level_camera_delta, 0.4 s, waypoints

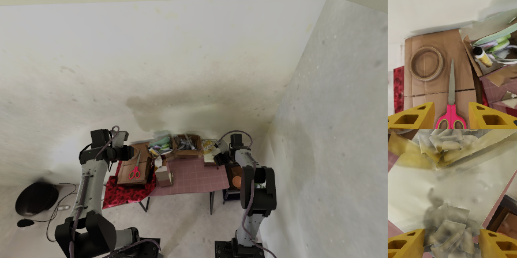R 138 812 512, -38 82 42, 81 8 58, 46. L -336 647 449, 10 76 64, 99 -7 -7, 28. Camera 879, -1 74 67, 100 2 0

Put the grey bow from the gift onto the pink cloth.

R485459504504501498496 L500500500500500500500
